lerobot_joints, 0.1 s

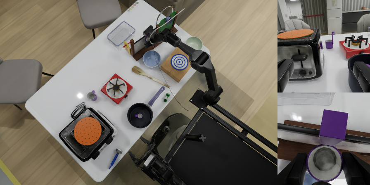R joints -3 128 -119 2 50 2, 572 -311 119, 51 -1 -86, -2 -100 0, 45. L joints -2 3 0 -3 6 5, 186 284 177, 100 -2 -4, -2 -99 -12, 87. Camera 216 227 1154, 16 -19 -97, -77 -64 0
{"right_j1.pos": -2.7, "right_j2.pos": 127.9, "right_j3.pos": -119.2, "right_j4.pos": 2.4, "right_j5.pos": 49.6, "right_j6.pos": 1.7, "right_grip.pos": 52, "left_j1.pos": -2.0, "left_j2.pos": 3.1, "left_j3.pos": 0.0, "left_j4.pos": -2.6, "left_j5.pos": 6.5, "left_j6.pos": 5.0, "left_grip.pos": 100}

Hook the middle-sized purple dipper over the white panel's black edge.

{"right_j1.pos": -2.5, "right_j2.pos": 128.4, "right_j3.pos": -117.0, "right_j4.pos": 2.3, "right_j5.pos": 47.5, "right_j6.pos": 1.8, "right_grip.pos": 0, "left_j1.pos": -2.0, "left_j2.pos": 3.1, "left_j3.pos": 0.0, "left_j4.pos": -2.6, "left_j5.pos": 6.5, "left_j6.pos": 5.0, "left_grip.pos": 100}
